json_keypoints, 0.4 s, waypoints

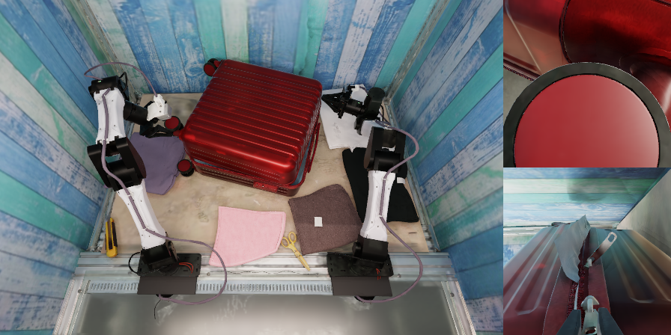R 620 -253 119, 45 89 -1, -4 1 -100, 8. L 420 318 196, 14 -66 -74, -99 -10 -10, 54. Camera -170 18 947, 50 2 -87, 0 -100 -2
{"right": {"points": [566.1, -360.1, 121.1, 620.4, -252.9, 133.6, 619.2, -252.7, 105.2]}, "left": {"points": [403.2, 397.2, 285.2, 383.7, 314.7, 192.7, 456.7, 322.0, 200.2]}}

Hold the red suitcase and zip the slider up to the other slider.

{"right": {"points": [588.1, -327.2, 118.0, 629.7, -214.6, 127.5, 629.0, -214.4, 107.5]}, "left": {"points": [401.2, 396.5, 285.6, 392.8, 314.5, 195.2, 439.6, 319.0, 199.1]}}
